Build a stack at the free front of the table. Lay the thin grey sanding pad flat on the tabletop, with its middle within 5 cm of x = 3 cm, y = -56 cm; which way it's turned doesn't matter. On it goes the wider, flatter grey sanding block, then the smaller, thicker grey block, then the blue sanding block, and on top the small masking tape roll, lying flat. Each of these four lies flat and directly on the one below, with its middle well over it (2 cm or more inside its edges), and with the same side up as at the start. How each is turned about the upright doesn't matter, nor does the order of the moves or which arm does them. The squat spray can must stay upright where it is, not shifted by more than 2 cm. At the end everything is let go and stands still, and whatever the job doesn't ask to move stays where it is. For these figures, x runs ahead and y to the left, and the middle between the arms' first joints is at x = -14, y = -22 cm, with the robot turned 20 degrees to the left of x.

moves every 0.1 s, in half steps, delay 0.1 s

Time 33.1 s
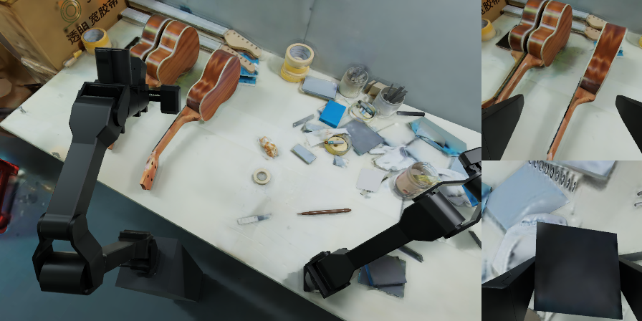C562 R671684327540591508523499403063 L446638370504563577600502493086

hold
R498498497
R491490487
R479484474
R470478458
R460474448
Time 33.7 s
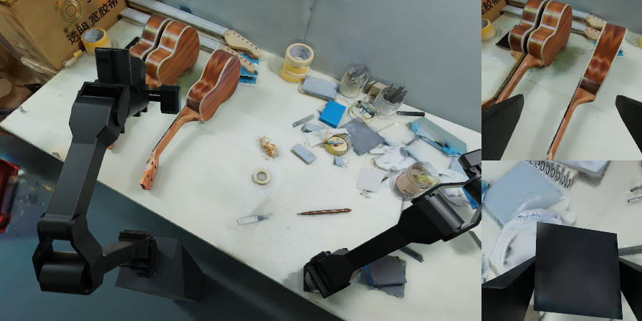C562 R668681322540591508523499403063 L446638370504563577600502493086

R449476438500502500500
R435476431
R425480426500504500500
R415486423
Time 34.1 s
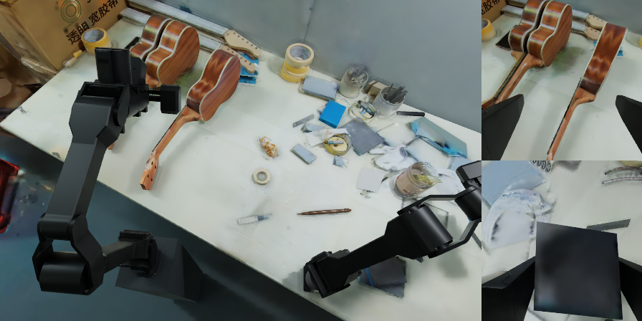C562 R655676309540591508521499402063 L446638370504563577600502493086

R408494423500504500500
R402506425
R400516429498504501500
R397528436
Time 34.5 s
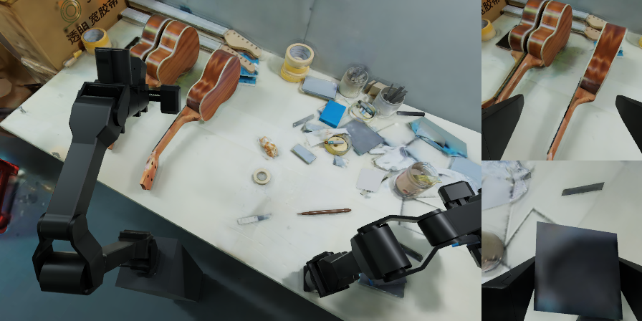C562 R636675293540591507519499402063 L446638370504563577600502493086

R401536441
R406546447500502500500
R413548457
R421550465499504498500
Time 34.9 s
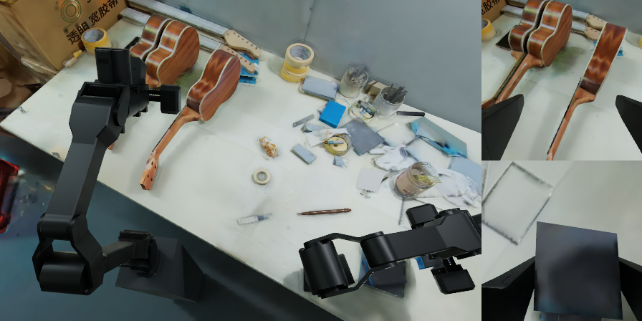C562 R617683283540591506517499401063 L446638370504563577600502493086

R432550470
R444548476
R457542481
R470530489
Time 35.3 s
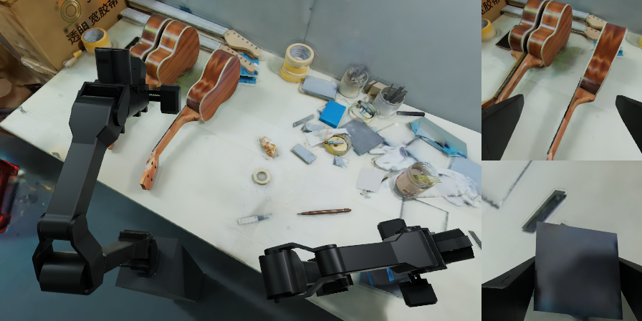C562 R605692278541591505516499401063 L446638370504563577600502493086

R481518494
R493506497
R500502500
hold
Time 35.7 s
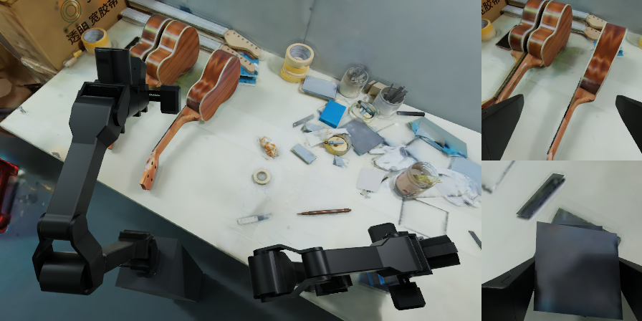C562 R603695277541591505516499401063 L446638370504563577600502493086

hold
hold
hold
R500510500
R498522501
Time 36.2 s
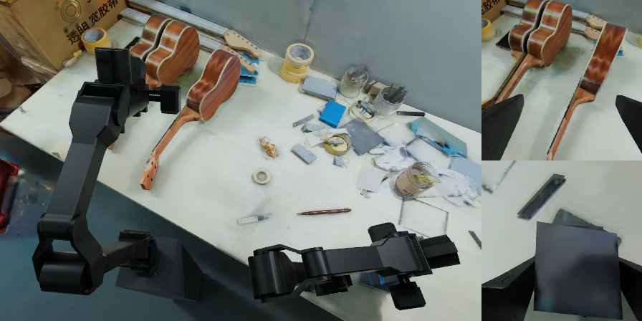C562 R602695277541591505516499401063 L446638370504563577600502493086

R500518500
R502514499
R502514499
R500514500
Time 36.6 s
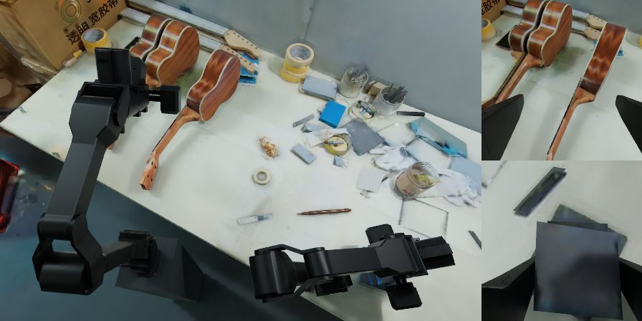C562 R602699277541591505516499401063 L446638370504563577600502493086

R500510500
R500504500500502500524
R500502500500502500524
R500500500500500500515
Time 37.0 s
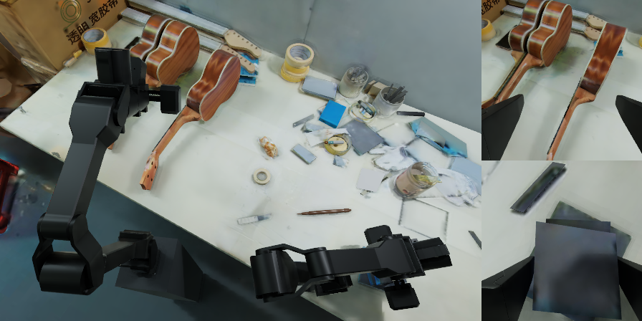C562 R602700277541591505515499401089 L446638370504563577600502493086

hold
R501488502
R500476500
R500470500
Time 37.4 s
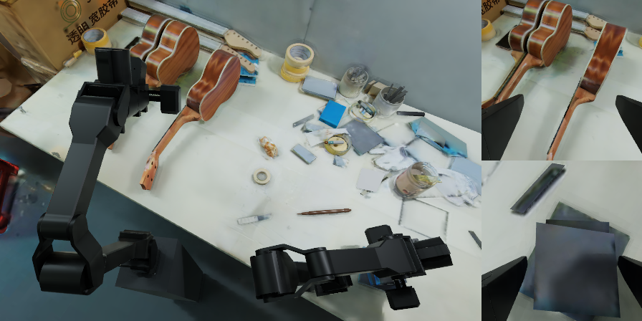C562 R602698277541591505516499401085 L446638370504563577600502493086

R500470500
R500470500
R500470500
R500482500
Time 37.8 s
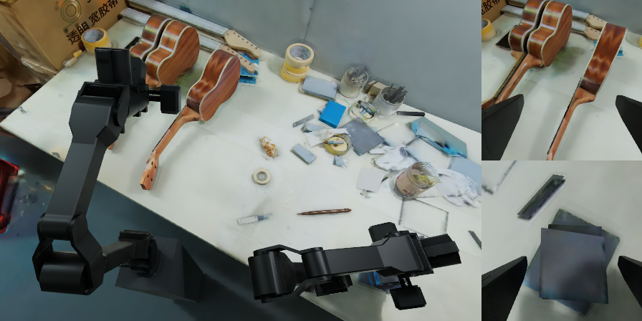C562 R602692277541591505515499401085 L446638370504563577600502493086

R500492500
hold
hold
R502498503
R509490509502498499500
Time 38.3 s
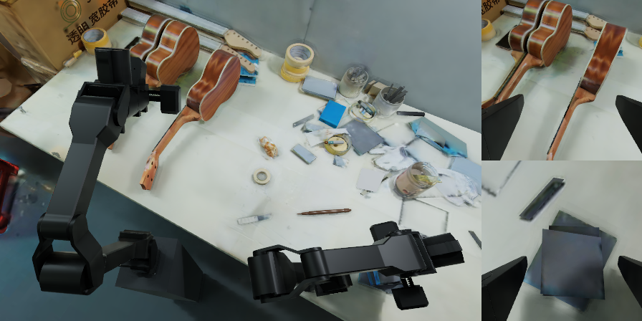C562 R602692277541591505516499401085 L446638370504563577600502493086

R518478519500492500500
R528468529500490500500
R536458543501486502500
R543454553501484502500
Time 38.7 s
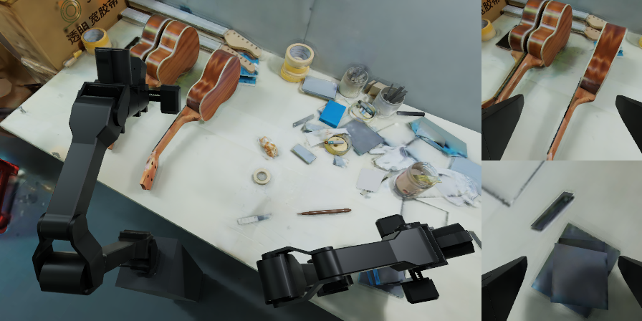C562 R608686283540591508522499402085 L446638370504563577600502493086

R549450568500480500500
R552450583500478500500
R554452599501478502500
R553458615501476502500
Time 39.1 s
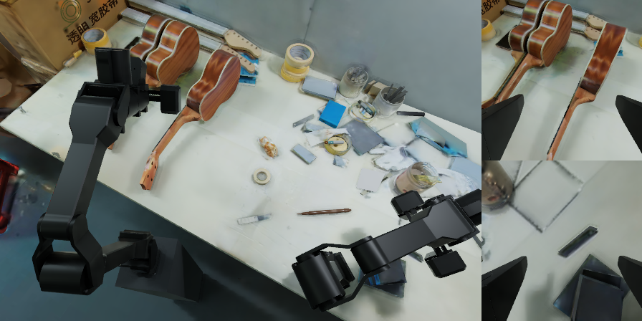C562 R618677299538591514536499407085 L446638370504563577600502493086

R548464633500474500500
R537472648500472500500
R527482661500472500500
R511494669500472503500
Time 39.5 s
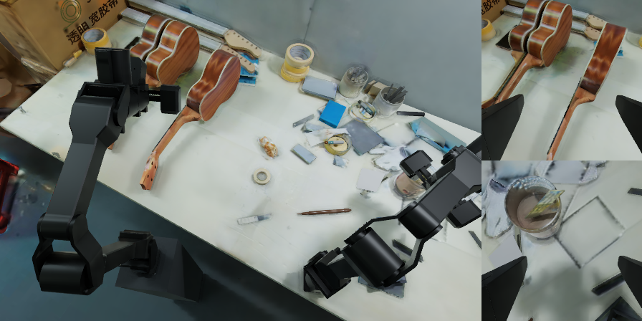C562 R626672328534592521553499415085 L446638370504563577600502493086

R494506677500472503500
R476514680501472502500
R457524676500472500500
R440534671500474500500
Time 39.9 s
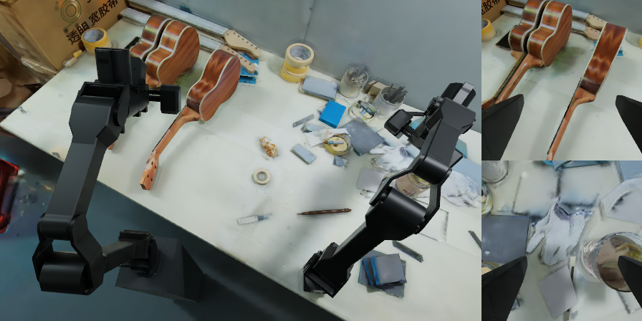C562 R623675363528592527569500428085 L446638370504563577600502493086

R424544658498474501500
R414546645500476500500
R409550627500478500500
R409548610500480500500
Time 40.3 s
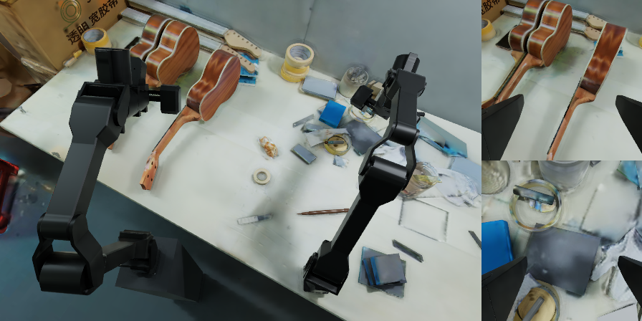C562 R606685393523592531581499441085 L446638370504563577600502493086

R409548590498482501500
R420542570500484500500
R432536553501488502500
R451526538500492500500
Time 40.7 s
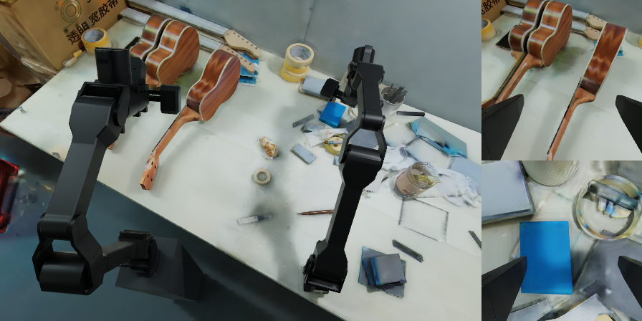C562 R590694407519593532587499450085 L446638370504563577600502493086

R474512521
R490504507
hold
hold
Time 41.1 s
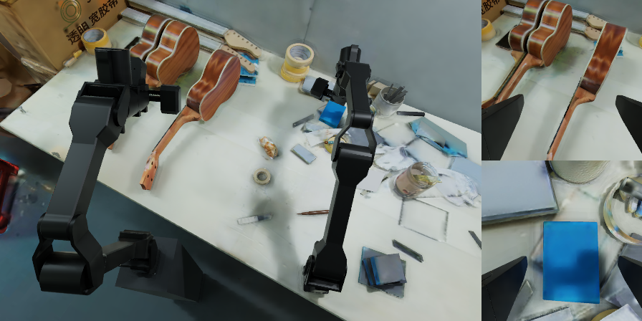C562 R586696410519593533588499452085 L446638370504563577600502493086

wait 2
R500514500
R500526500
R500532500
R501528502
R500526500
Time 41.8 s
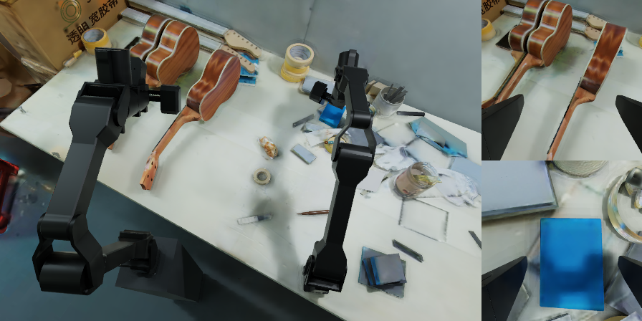C562 R586702410519593532588499452085 L446638370504563577600502493086

R498524501
R500522500
R498516501
R501510502
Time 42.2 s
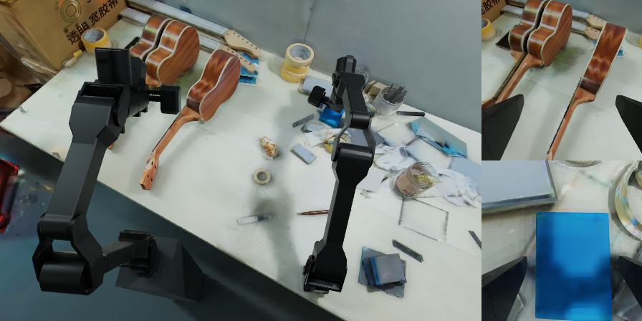C562 R586706410519593532588499452085 L446638370504563577600502493086

R501508502
R500504500500500500494
R500502500501500502494
R501500502501500502488
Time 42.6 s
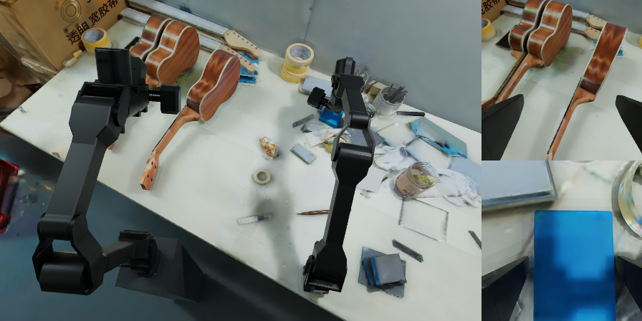C562 R586707410519593532588499452076 L446638370504563577600502493086

R500498500500500500488
R500484500500500500488
R502474499500500500488
R501468502500500500494
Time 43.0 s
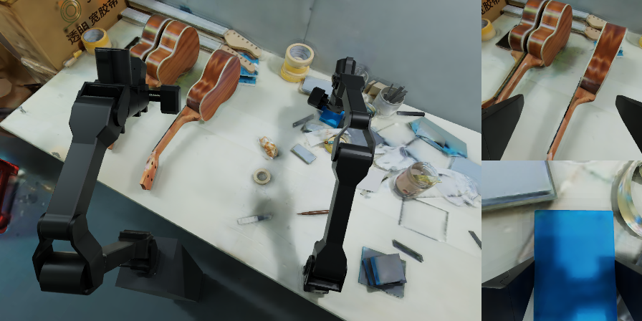C562 R586705410519593532587499452063 L446638370504563577600502493086

R500468500500500500488
R499468498500500500488
R499472498500500500494
R498466501502500499488
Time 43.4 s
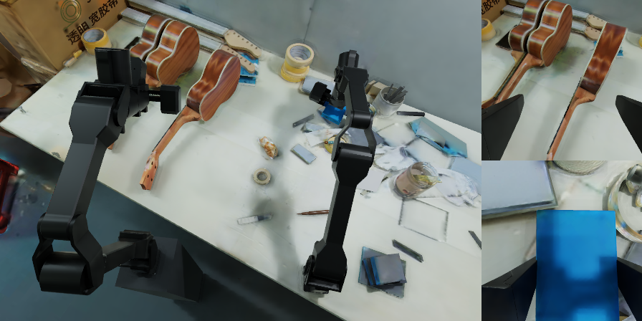C562 R586699410519593532587499452060 L446638370504563577600502493086

R500474500502500499494
R502486499500500500494
R500496500500500500494
R500498500500500500504
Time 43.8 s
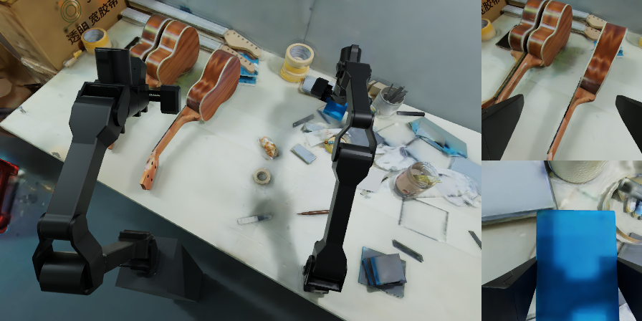C562 R586696410519593532587499452060 L446638370504563577600502493086

hold
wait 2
R505496497
R521492488500504500500
R539480472500506500500
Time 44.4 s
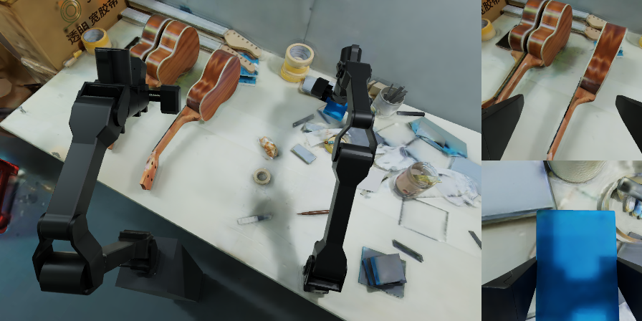C562 R587695409519593532587499451060 L446638370504563577600502493086

R561470454500510500500
R576460438500514500500
R586456421500516500500
R594452401500518500500
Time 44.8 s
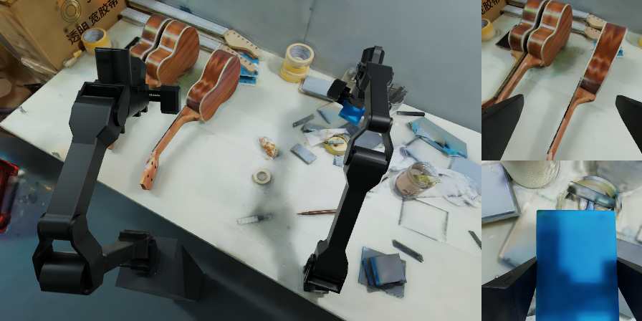C562 R602688397522593530582499443060 L446638370504563577600502493086

R593450382500520500500
R588450365500524500500
R581456349500526500500
R567462336500526500500
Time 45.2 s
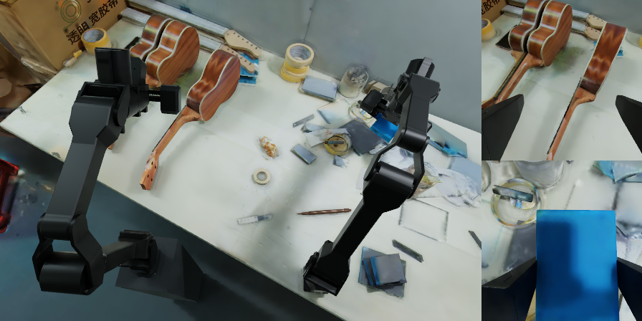C562 R620677371527593526572499430060 L446638370504563577600502493086

R551470328498526501500
R533476323500526500500
R515486322500528500500
R499498326500528500500
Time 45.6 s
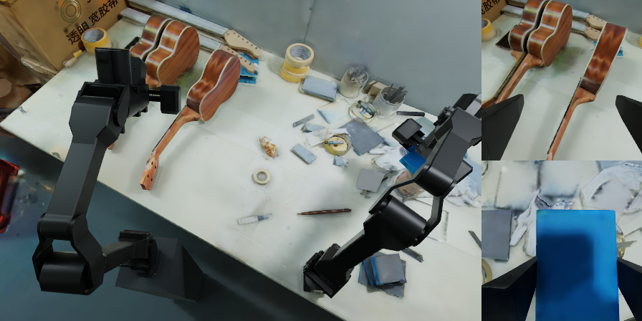C562 R627671336531593521557499418060 L446638370504563577600502493086

R483508335499528498500
R466520347499526498500
R454530361500526500500
R450536376500526500500
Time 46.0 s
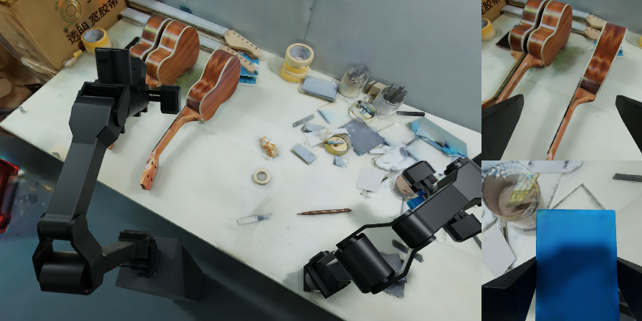C562 R621674304535593514540499408060 L446638370504563577600502493086

R445540392500524500500
R445544409500520500500
R448546424500518500500
R454542439499518498500
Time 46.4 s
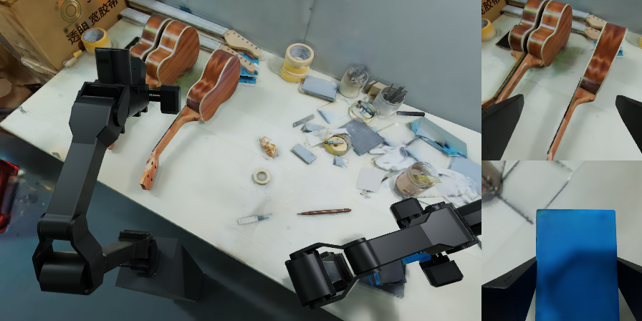C562 R610682285537593509525499403060 L446638370504563577600502493086

R459540453500516500500
R467534464500512500500
R475524476500508500500
R486514488
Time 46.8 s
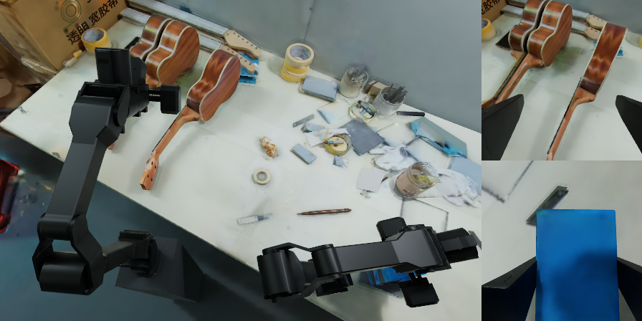C562 R603688277538592505517499401060 L446638370504563577600502493086

R495506493
hold
hold
hold
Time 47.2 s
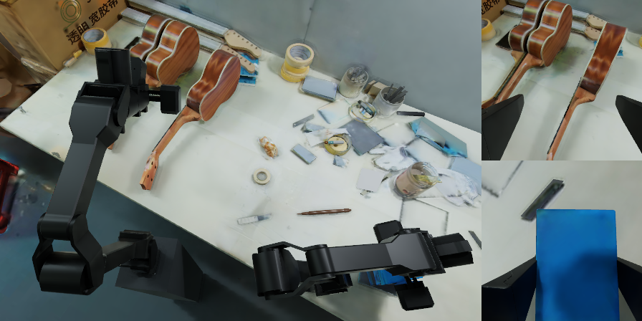C562 R602689277538592505516499401060 L446638370504563577600502493086

hold
R500512503
R501522502
R500518500
R502512499
R502516499
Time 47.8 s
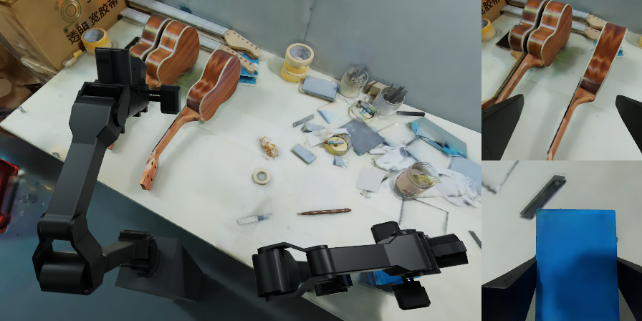C562 R602692277538592505517499401060 L446638370504563577600502493086

R500516500
R500510500
R500504500500502500526
R500502500500500500526
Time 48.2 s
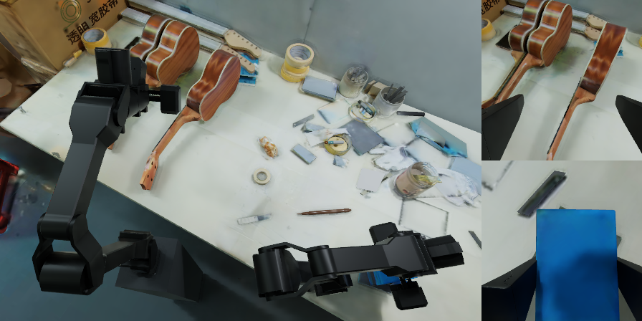C562 R602694277538592505516499401069 L446638370504563577600502493086

R500502500500500500517
R502500499
R500488497
R499476498
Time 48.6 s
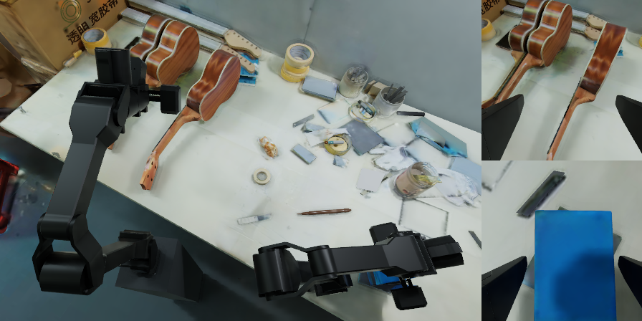C562 R603694277538592505516499401086 L446638370504563577600502493086

R500470500
R501470502
R500470500
R500470500
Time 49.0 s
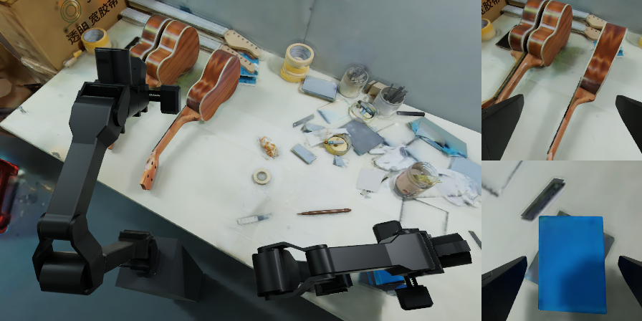C562 R602688277538592505516499401086 L446638370504563577600502493086

R500482500
R500492500
hold
hold
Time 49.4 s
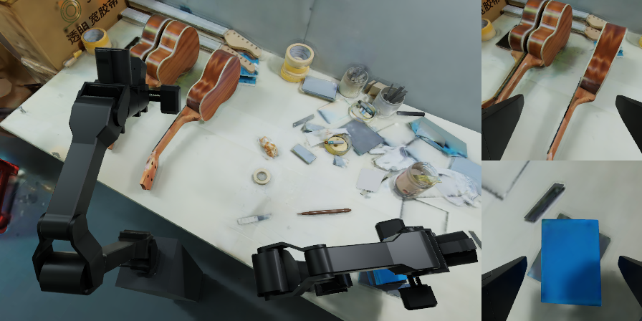C562 R602686277538592505516499401086 L446638370504563577600502493086

hold
R502498503
R504498512500494500500
R505498524498486501500
R504498534498480501500
R504496546500474503500
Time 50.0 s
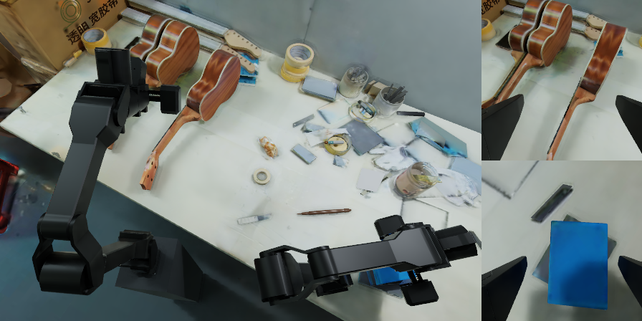C562 R603686281537593508524499403086 L446638370504563577600502493086

R502496560500470503500
R497498571498464504500
R491498580498460504500
R484498588498456504500
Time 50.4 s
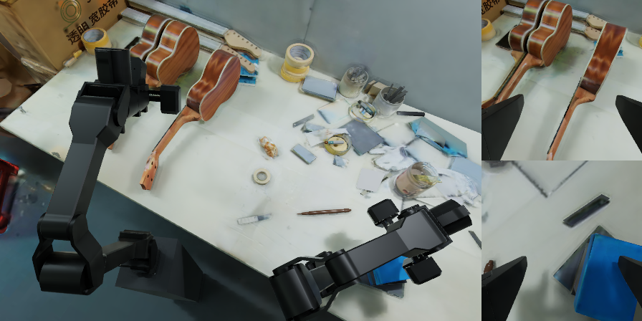C562 R602685295531594516547499412086 L446638370504563577600502493086

R473500596496452505500
R463502603496450505500
R450504605496448505500
R435506605496446505500
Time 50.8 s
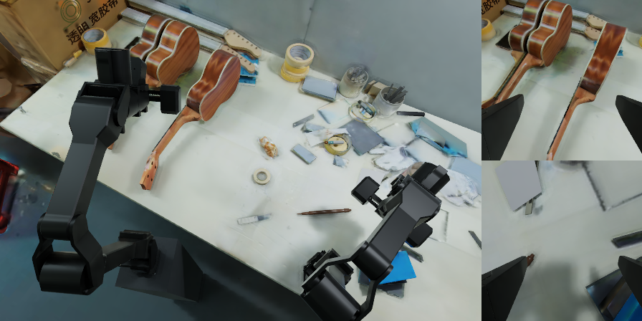C562 R595685314521595522574499433086 L446638370504563577600502493086

R421508603495444503500
R408510598494444502500
R396512589494444502500
R386514577494446502500
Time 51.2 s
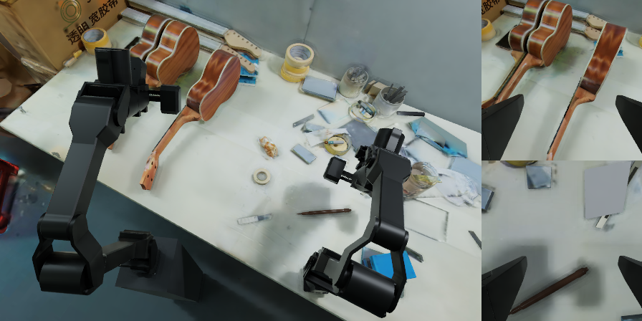C562 R578688334509596525594499467086 L446638370504563577600502493086

R379516567496448501500
R375518555496450501500
R373520542494450502500
R374520526494454499500
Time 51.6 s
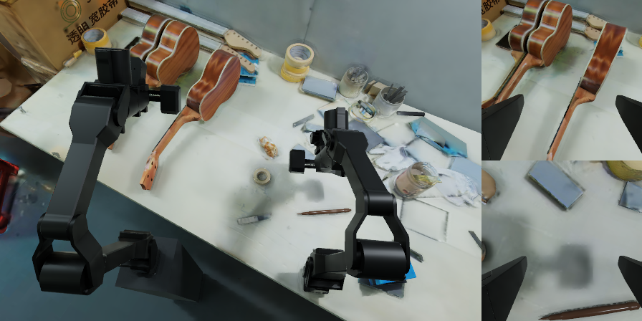C562 R553691345500597523600499503086 L446638370504563577600502493086

R378520516494458499500
R389518506494462499500
R402516501497466500500
R415516495497470500500
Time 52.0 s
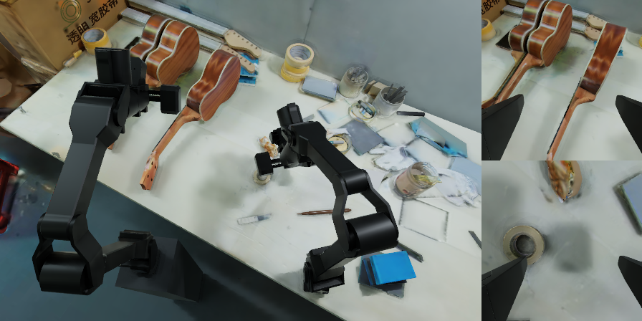C562 R531695347495598519595499530086 L446638370504563577600502493086

R433514492497478500500
R451510491497484500500
R474508494499490498500
R490504500
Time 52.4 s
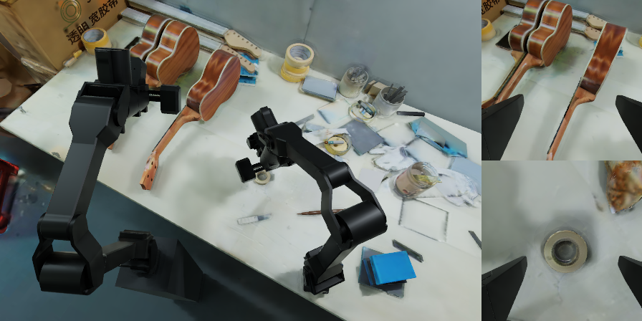C562 R520697346493598517591499542086 L446638370504563577600502493086

hold
hold
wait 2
R500512500500500500494
R500524497500500500494
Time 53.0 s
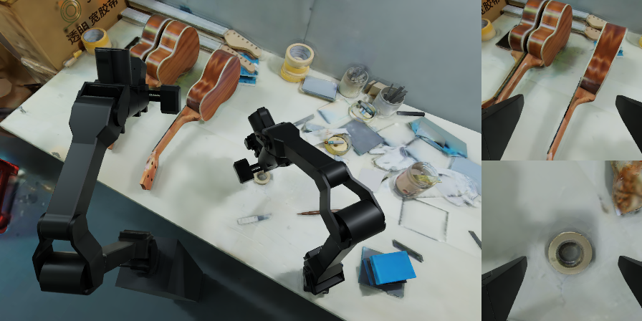C562 R520698346493598517591499542082 L446638370504563577600502493086

R500530497500500500492
R502530499
R500522500
R500522500
